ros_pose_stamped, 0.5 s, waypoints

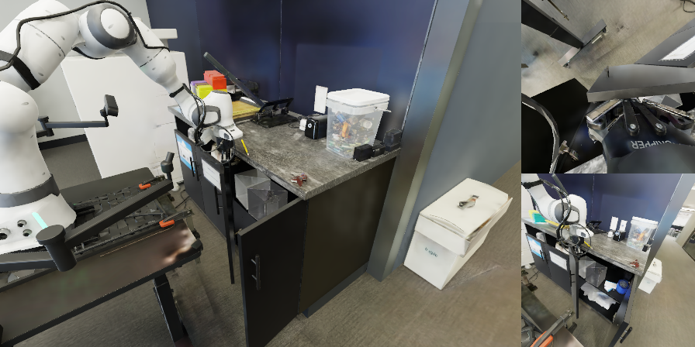R 627 165 -63, 0 0 -100, 55 84 0, 0. Camera 204 -797 497, 46 74 -49, 84 -54 -2
pose: {position: {x: 0.6274, y: 0.1650, z: -0.0626}, orientation: {x: 0.287, y: 0.958, z: -0.002, w: 0.000}}
gripper: {position: 0.0001}

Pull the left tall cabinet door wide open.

pose: {position: {x: 0.5761, y: 0.2185, z: -0.0632}, orientation: {x: 0.387, y: 0.922, z: 0.000, w: 0.000}}
gripper: {position: 0.0000}
